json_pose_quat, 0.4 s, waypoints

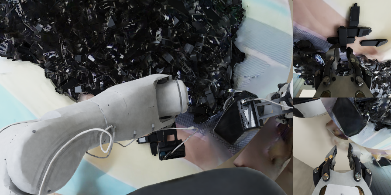R 277 -346 184, 0 0 -100, 99 -11 0, 35. L 359 -73 35, 1 0 -100, 10 99 0, 18. Camera 188 7 968, 25 -7 -97, -26 -97 0
{"right": {"position": [0.277, -0.346, 0.184], "rotation": [0.001, -0.743, -0.669, 0.002], "gripper": 0.035}, "left": {"position": [0.359, -0.073, 0.035], "rotation": [0.004, 0.050, 0.999, -0.001], "gripper": 0.018}}

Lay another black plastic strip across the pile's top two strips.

{"right": {"rotation": [0.002, -0.744, -0.669, 0.001], "gripper": 0.036}, "left": {"rotation": [0.000, 0.050, 0.999, -0.001], "gripper": 0.030}}
